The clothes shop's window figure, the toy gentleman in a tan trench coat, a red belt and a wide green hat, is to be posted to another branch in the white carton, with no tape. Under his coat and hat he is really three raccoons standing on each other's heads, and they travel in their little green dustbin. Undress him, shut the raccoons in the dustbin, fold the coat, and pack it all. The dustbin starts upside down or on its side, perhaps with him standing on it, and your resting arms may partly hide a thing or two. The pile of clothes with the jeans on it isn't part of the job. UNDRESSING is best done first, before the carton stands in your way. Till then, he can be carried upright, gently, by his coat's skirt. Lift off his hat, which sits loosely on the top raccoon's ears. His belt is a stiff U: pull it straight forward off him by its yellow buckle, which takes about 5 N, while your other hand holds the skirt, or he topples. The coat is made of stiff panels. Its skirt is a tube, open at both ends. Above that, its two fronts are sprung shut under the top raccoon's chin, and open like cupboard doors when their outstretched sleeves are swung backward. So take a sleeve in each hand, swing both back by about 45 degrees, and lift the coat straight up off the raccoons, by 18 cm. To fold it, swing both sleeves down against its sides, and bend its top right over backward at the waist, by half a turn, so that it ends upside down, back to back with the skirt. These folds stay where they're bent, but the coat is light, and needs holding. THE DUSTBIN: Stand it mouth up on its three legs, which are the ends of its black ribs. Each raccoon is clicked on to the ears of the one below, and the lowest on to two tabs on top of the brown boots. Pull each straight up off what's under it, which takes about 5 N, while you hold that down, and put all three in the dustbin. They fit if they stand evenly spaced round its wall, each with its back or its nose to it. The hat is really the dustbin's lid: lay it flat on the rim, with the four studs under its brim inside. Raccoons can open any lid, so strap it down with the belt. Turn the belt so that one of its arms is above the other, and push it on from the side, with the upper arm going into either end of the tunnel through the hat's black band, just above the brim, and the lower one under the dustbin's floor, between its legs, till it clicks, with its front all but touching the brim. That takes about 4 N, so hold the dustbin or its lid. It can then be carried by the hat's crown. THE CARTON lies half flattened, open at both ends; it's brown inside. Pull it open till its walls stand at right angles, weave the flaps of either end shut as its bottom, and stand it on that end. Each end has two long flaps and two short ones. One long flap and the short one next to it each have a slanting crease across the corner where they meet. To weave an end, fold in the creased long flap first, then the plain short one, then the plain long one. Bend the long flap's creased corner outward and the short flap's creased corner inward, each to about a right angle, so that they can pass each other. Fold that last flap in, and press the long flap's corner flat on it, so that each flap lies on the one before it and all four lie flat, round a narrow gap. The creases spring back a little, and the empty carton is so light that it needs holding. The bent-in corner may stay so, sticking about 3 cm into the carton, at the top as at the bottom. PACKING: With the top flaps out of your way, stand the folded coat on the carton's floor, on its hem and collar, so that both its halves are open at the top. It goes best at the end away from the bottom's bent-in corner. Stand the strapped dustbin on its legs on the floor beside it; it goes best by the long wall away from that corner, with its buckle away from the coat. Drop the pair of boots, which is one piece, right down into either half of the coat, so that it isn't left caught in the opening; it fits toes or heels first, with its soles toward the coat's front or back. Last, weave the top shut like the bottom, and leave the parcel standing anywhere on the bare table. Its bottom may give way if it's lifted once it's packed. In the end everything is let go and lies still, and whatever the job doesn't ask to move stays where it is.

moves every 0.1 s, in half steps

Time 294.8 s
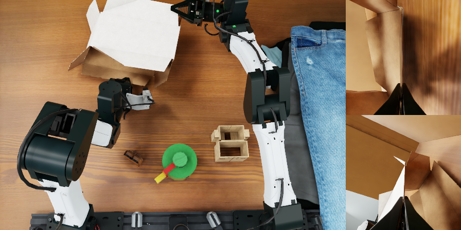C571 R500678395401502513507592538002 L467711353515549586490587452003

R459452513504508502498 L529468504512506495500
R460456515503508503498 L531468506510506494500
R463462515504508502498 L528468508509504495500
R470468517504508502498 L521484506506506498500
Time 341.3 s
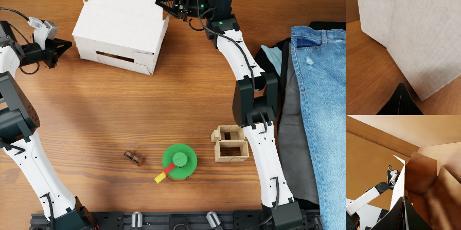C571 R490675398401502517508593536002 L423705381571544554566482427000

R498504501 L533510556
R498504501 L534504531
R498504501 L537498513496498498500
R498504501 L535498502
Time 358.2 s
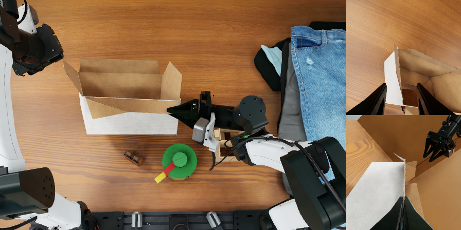C571 R498665309401497511509421561002 L433651337511594533587475542035

R509504524480516501498 L487534516491470492500
R511504525480516501498 L511542504495488497500
R511504525480516501498 L514538498496496498500
R511504525480516501498 L511522491
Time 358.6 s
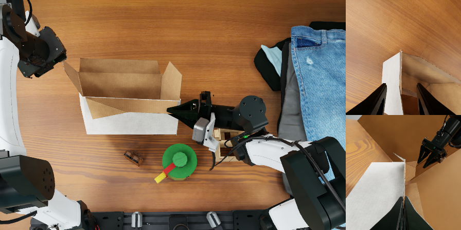C571 R498665309401497511509421561002 L433659339511595529582475551035

R509504524480516501498 L503508495499500498500
R511504525480516501498 L499512493495500494500
R511504525480516501498 L499506493498502494500
R511504525480516501498 L503506495496502495500
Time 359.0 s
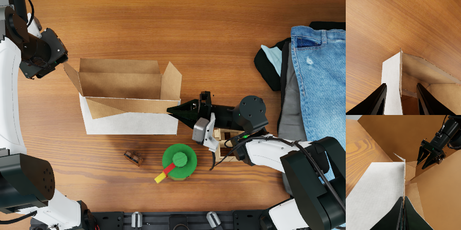C571 R498665309401497511509421561002 L433660338511595528582475552035

R511504525480516501498 L503504495
R511504525480516501498 L502502496
R511504525480516501498 L502502496
R511504525480516501498 L502502496
R511504525480516501498 L502502496
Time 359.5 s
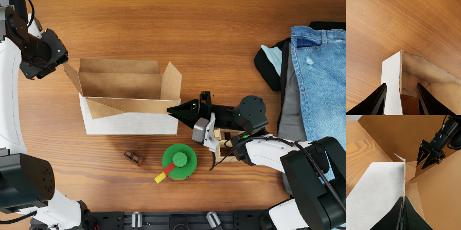C571 R498665309401497511509421561002 L433661338512595528582475552035

R511504525480516501498
R511504525480516501498
R511504525480516501498
R511504525480516501498
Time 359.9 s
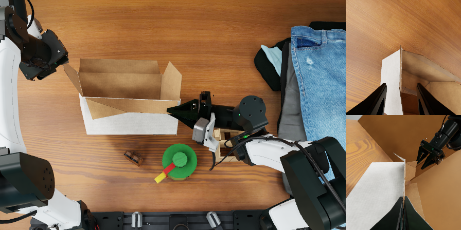C571 R498665309401497511509421561002 L433661338513596527581474552035

R511504525480516501498
R511504525480516501498
R511504525480516501498
R508500519486512502498 L499494506506500501500
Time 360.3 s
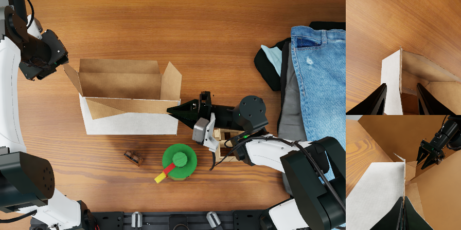C571 R498665309401497511509421561002 L433661338513596527582474552035

R507498512490508501498 L501492507508500501500
R506496510493506501498 L508498509511500501500
R505492512494506502498 L514504507510500499500
R506488516497508503498 L519516497
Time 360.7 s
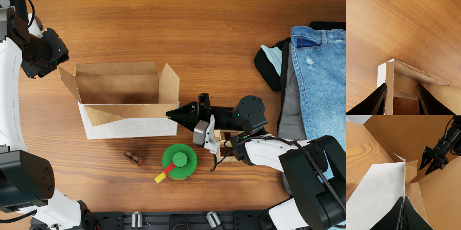C571 R498666307400498506506421561002 L433662340513595530582473551035

R504482520498510504498 L522516498
R505476525502512506498 L520516499506500501500
R503470529505514506498 L518516500507500499500
R504462530508514506498 L519518497
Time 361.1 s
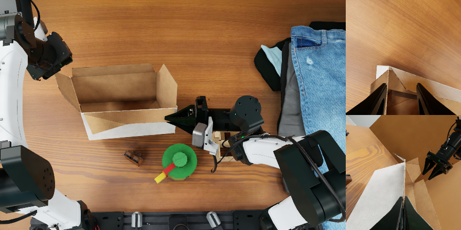C571 R497670305400499502501422563002 L433668342513594531582472550035

R504448530515514508498 L517518499
R504444530516514510498 L519514497
R503442531516514510498 L519508497
R507456533506518508498 L518502493
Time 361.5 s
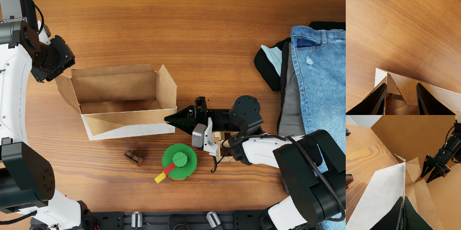C571 R497670305400500501501422562002 L433672343513594531582472550035

R511468535498524507498 L518496493
R513468534498524507498 L507502489499498498493
R513466534499522506498 L497508487496498498493
R510458536501522507498 L498508488497498500486
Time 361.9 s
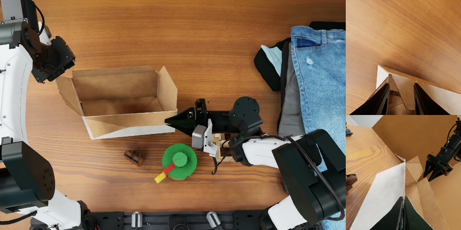C571 R497672304400501501500423564002 L434673342513594531582472550026

R509454539504522507498 L501508489497498500486
R509452539505522509498 L501508489497498500486
R509450539506522508498 L502506490497498500490
R509450539508522509498 L501508489497498500492
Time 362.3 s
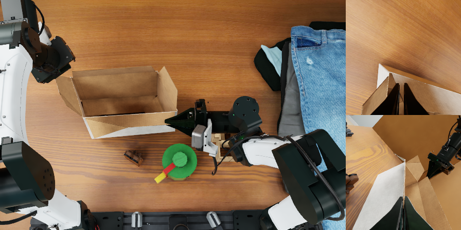C571 R497673304400502501499424565002 L434673342513594530582472550006

R509450539508522509498 L502508490497498500495
R508448538509522511498 L502508490
R508448538509522511498 L501508489
R510448536508522509498 L501506489
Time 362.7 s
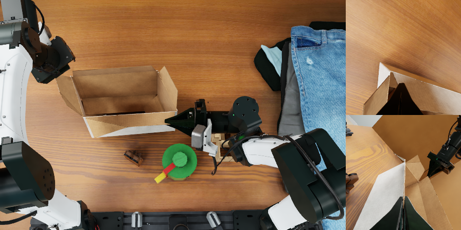C571 R497673305400502501500424565002 L434673342513594530582472550000

R510448536508522509498 L502508490
R510446536508522509498 L501508489
R510448536508522509498 L501508489
R510446536508522509498 L501508489
R510446536508522509498 L502506490
R510446536508522509498 L502508490
R510446536508522509498 L501504492
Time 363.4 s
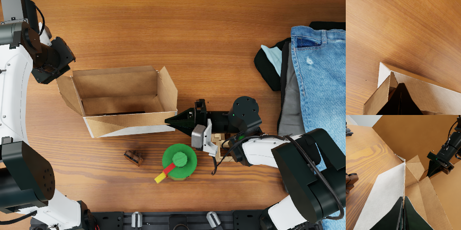C571 R497673305400502502500425566002 L434673342513594530582472550000

R510446536508522509498 L501504492
R510448534509520508498 L501504492
R506454526509516508498 L501504492
R505466519508510506498 L501504492
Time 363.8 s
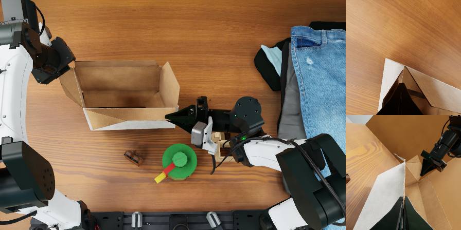C571 R497670307400500507504425566002 L434673342513594530582472550000

R504474517507508505498 L501504492
R504474517509508505498 L501504492
R504474517509508505498 L501500494
R504474517509508505498 L501498494
R504474517509508505498 L501498494
R504474517511508504498 L501500494
R504474517511508504498 L501498494
R504474517511508504498 L501498494
R504474517512508505498 L501498494
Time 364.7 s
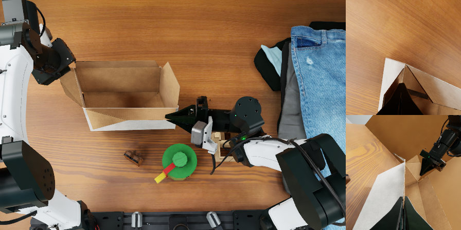C571 R497670307400500507504426567002 L434674342514595529582473551000

R504474517512508505498 L502498496
R504474517511508504498 L502498496
R504476517509508505498 L501498494
R504476517511508504498 L501498494
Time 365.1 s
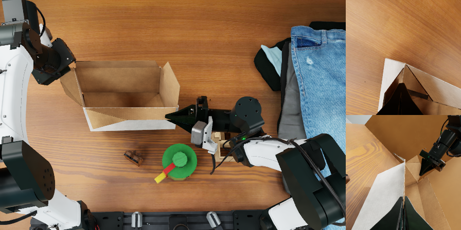C571 R497670307400500507505425566002 L434674341514595529582473551000

R503476516511508504498 L501498494
R503476516511508504498 L502498496
R504476515511508504498 L502498496
R504476515511508504498 L500496497
R504476515511508504498 L500496497
R504476517511508504498 L500466503508500504500
R504476517511508504498 L496436508515500503500
R504478515509506505498 L497414503517498504508
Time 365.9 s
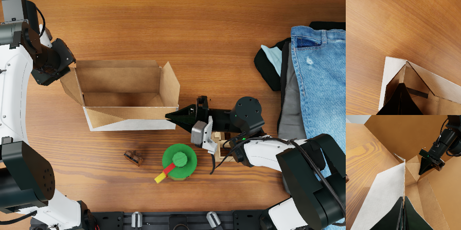C571 R497669307400500508505425566002 L434672341514595529582473551000

R504476515509506505498 L496396498519498505508
R505466509514506504498 L494396490515498503535
R504456505517506504498 L490402488513498503531
R504444502517510502498 L487414490510500502514
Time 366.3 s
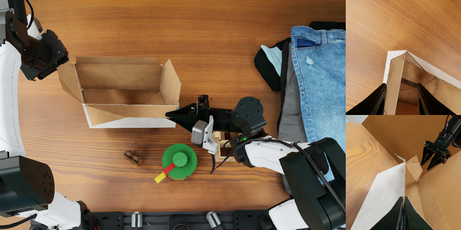C571 R497667307400499510507424565002 L433660338513594531581472551036

R501440502513514500498 L484422490507500502500
R511432525518520500498 L487438497507502502500
R516424547525526502498 L490456503507502502500
R520452567523530499498 L497494503497504500500
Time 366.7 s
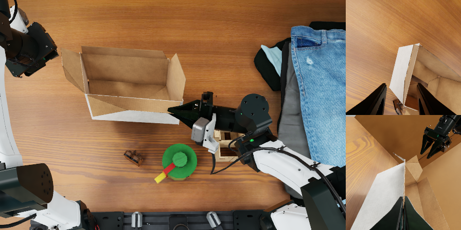C571 R499661309402501518510423563002 L431650336512594533581472551036

R523476577519532497498 L500520497492504499500
R529490578517532496498 L501522502493504498500
R526492575519530497498 L501516502
R523512556512524495498 L503512503
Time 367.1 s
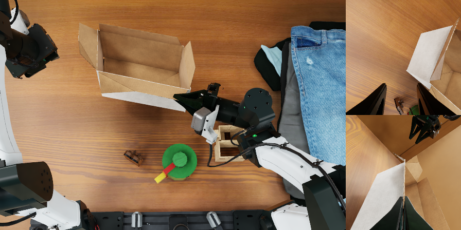C571 R502662318405503532517420558002 L431651335513594531581473551036

R522532536508520494498 L501512502
R506534513506510495498 L500510503
R495540494505502496498 L501510504
R491542489 L501508504
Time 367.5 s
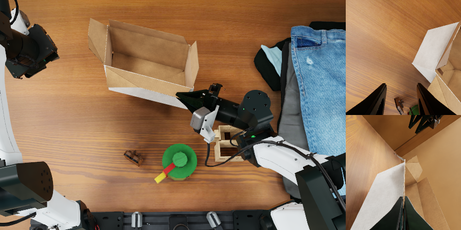C571 R504666320407504537519419556002 L431652335513594530581473551036

R493542488502500499498 L501510504
R493538488 L501510504
R494536487497500500498 L501510504
R493532485 L501496504504502499500
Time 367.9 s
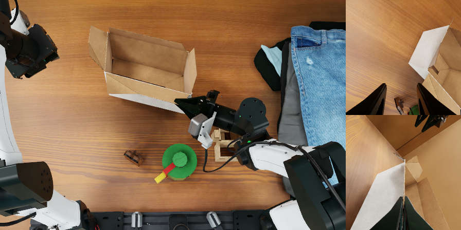C571 R503672318407504537519419555002 L431652335513594530581473551036

R492528481 L502482506511502501500
R490526479 L509478514529508494500
R492530478 L518472519544514487500
R493530480 L531478518563528479500
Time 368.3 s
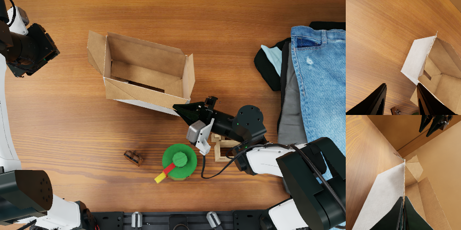C571 R502674315407503537519418554002 L431652339515590540581465547036

R493530480 L545484522580538475500
R493526485 L551506515574544477500
R497522490 L556524505561544480500
R498520494493500498498 L548520499540534485500
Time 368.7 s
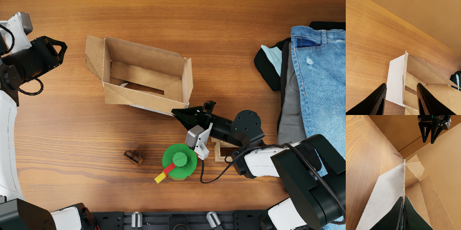C571 R501676313407503536519418554002 L435656345533562571582444511036

R499522496493500498498 L538508492522526489500
R500520497493500498498 L526490494513516494500
R500520497493500498498 L519482497512510498500
R500516497493500498498 L517502504506504501500
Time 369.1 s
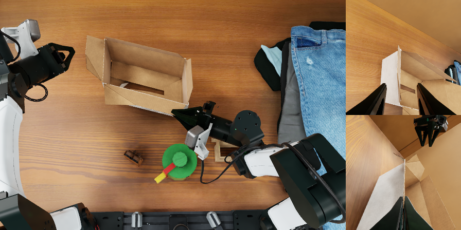C571 R501677313407503536519418555002 L438659345541557571580440503036

R500516497493502498498 L519522510501502502500
R500516497493500498498 L520532512
R500516497493500498498 L520542515
R500516497493502498498 L518546516
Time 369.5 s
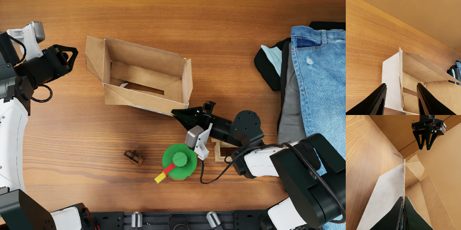C571 R501677313407503536518418555002 L439663347540556572581441501036

R500516497493502498498 L518550516
R500516497493500498498 L516538513
R500516497493502498498 L515528508
R500516497493502498498 L507516502497500497500
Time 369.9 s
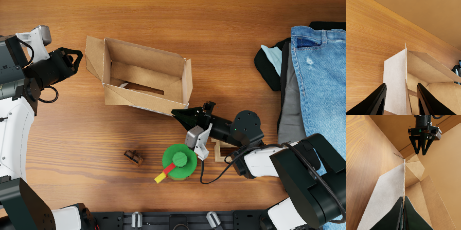C571 R501677313407503536518418555002 L440668348540557572580441502036

R500516497493502498498 L502510499499502496500
R500514500494502499498 L502508499
R500514500494502499498 L507506499
R500514500494502499498 L506504501
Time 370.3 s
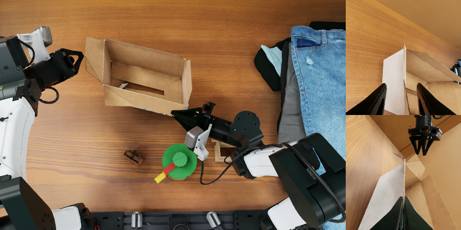C571 R501677312407504536518419555002 L441669348541557571580440501036

R501512502 L504504502
R501510502 L503504500
R501510502 L503504500
R501510502 L503504500
R501510502 L504504502
R501510502 L503504500
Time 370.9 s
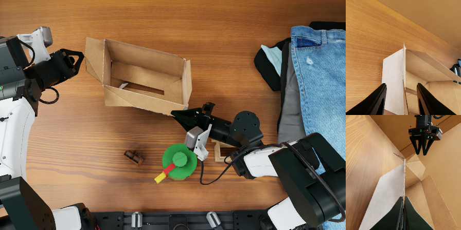C571 R501678312407504536518419556002 L441669348542557571580440501036

R501508502
R501506502
R501504502
hold
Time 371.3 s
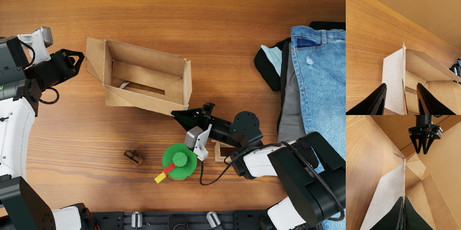C571 R501678313407504536518420556002 L441669348542557571580439501036

hold
hold
hold
hold
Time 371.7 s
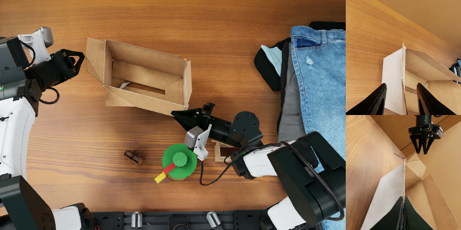C571 R501678313407505537518420557002 L441669348543556571579439501036

hold
hold
hold
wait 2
L509500508
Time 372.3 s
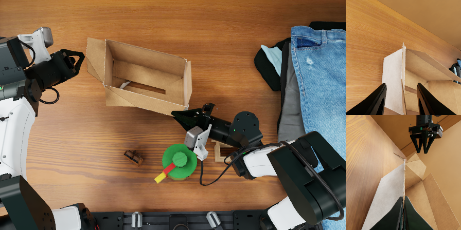C571 R501679313407505537518420557002 L441669348543556571579439500036

L518500516
L521502525501500502500
L518500534503498503500
L520492543507498505500
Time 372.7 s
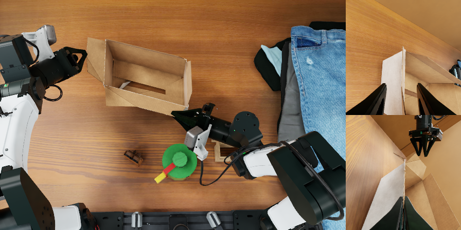C571 R501679313407505537519420557002 L442671351543555571579439500036

L518482550509498505500
L521482550508500504500
L521486547508500504500
L523494543507500502500
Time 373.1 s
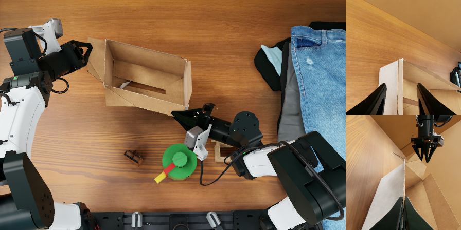C571 R501679313407505537519420557002 L445672357543554572579439497036

L523496543
L522492539
L518488534
L512482527507500502500
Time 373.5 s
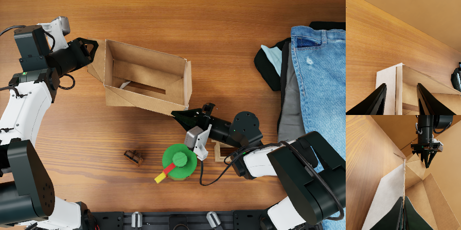C571 R501679313407505537519420557002 L448675361544554572579439497036

L508478522507500502500
L502496506500500500493
L498512491496502498493
L501510492496502498486
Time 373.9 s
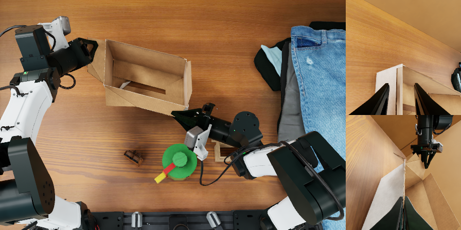C571 R501679313407505537519420557002 L448676361544554572579439497029

L504510492496502498486
L502506496497502500486
L502506496497502500489
L502506496497502500492
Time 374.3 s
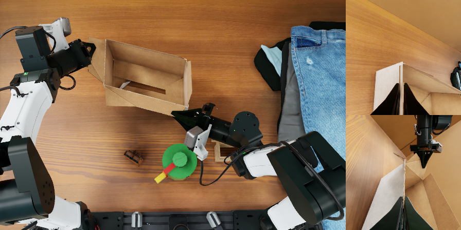C571 R501679313407505537519420557002 L448677360545554571578438497005

L502504496498502501495
L502504496
L502504496
L502504496
L502504496
L502504496
L503504497
L503504497
L503502497
L503502497
R501480504503498503498 L502484509504502502498
R502464509507498505498 L501466517508504504498
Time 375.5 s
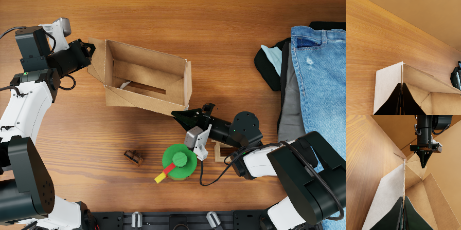C571 R501679313407505537519420557002 L448677360545554571578438497003

R502452514504498507498 L504464520508510504498
R501444520503496510498 L508462522510514502498
R502446522499496511498 L512464521513518503498
R503448519495496512498 L514466517513520503498
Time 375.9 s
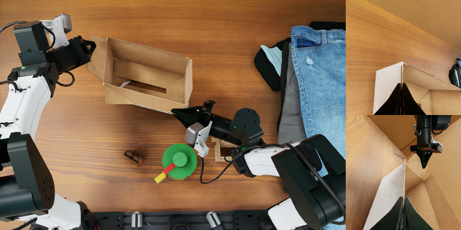C571 R501677314407505536520423561002 L449675361549555568578438494003

R503450516493496511498 L518472516511522504498
R503450516492498512498 L523472515511524504498
R503450516492498512498 L528472515513526503498
R503450516492498512498 L536472515514528504498
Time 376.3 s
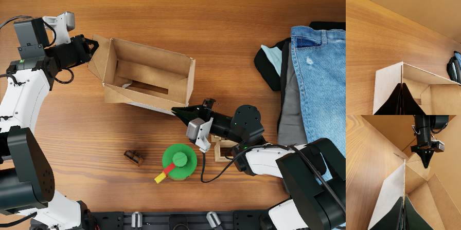C571 R501676314407506535521430568002 L451675362554555563577438488003

R506450516492498512498 L540474514514530504498
R506450516492496512498 L542474512514530504498
R506452516492496512498 L537476510514528504498
R506452516493498511498 L536478512514528504498
